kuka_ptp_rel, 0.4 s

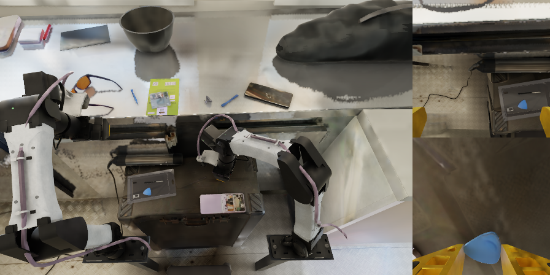R joints 43 112 78 -55 0 -26, 264 -61 35, 2 2 -100, 94 -35 1, 29. L joints 14 78 99 -85 5 12, 273 363 304, 45 2 -89, 2 -100 -1, 94. Camera -126 15 859, 56 -1 -83, -1 -100 1

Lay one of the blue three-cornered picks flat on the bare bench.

R: PTP_REL {A1 -0.08, A2 0.26, A3 -0.13, A4 0.38, A5 -0.03, A6 -0.27}
R: GRIP(22.5)
